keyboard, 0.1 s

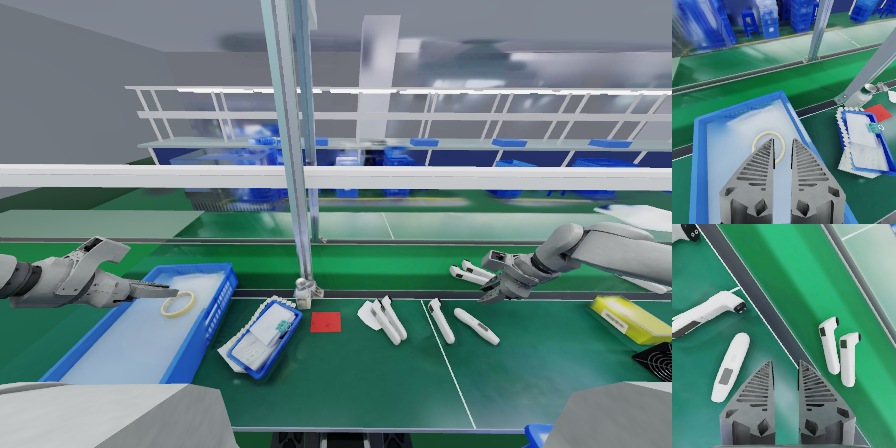R 530 572 427, -1 95 32, 57 -25 78, 45. L -475 448 347, 20 82 54, 94 1 -35, 32. Base. Camera 642, 0 54 84, 100 0 0

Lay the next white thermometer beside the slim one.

R> d13 r2 w13 q1 l1 L> z2
